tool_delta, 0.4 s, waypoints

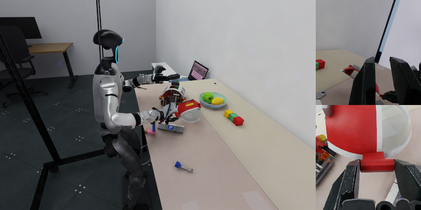R 103 504 707, 81 32 49, 32 46 -83, 36. L 62 363 884, 66 -29 -69, -75 -29 -60, 17. Camera 587, 0 53 85, 100 0 0

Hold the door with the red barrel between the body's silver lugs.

R520424505525511507464 L496503501499499499499
